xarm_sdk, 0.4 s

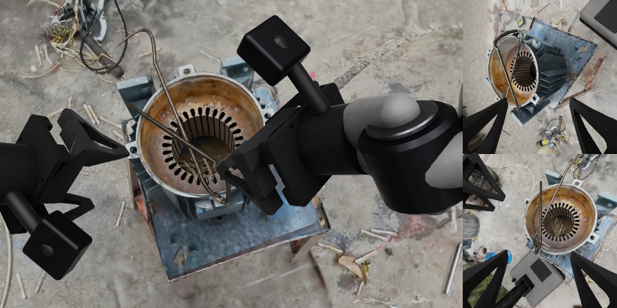R 470 14 318, 21 57 -79, 66 -68 -32, 80. L 458 183 267, 12 -59 -80, -60 60 -53, 80. Camera 351 51 713, 28 -4 -96, -5 -100 2
right.set_servo_cartesian([470.1, 14.3, 318.1, -158.0, -31.3, 32.2])
right.set_gripper_position(754)
left.set_servo_cartesian([458.2, 182.9, 267.2, -146.6, -16.1, -145.7])
left.set_gripper_position(757)

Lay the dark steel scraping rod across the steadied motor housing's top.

finish()
